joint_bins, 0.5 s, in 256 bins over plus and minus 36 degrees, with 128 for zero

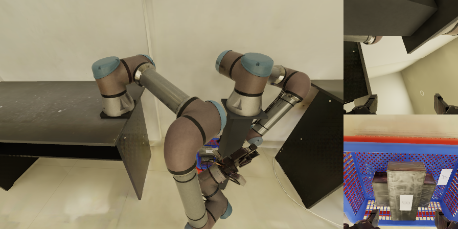R joints 22 18 108 -181 -76 -159, 228 -331 194, 3 61 -79, -100 5 0, 87. L joints 314 13 58 53 -42 147, -176 -325 647, 24 -80 55, -30 48 82, 87. Camera -566 1 1115, 80 5 -59, 4 -100 -3

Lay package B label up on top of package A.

done
